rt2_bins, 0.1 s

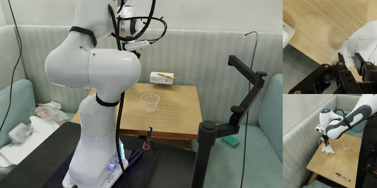R 632 139 147, 1 -1 -100, -75 66 -1, 24. Camera -501 -299 679, 82 27 -50, 31 -95 0

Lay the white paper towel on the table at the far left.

0 130 139 127 128 128 118 255
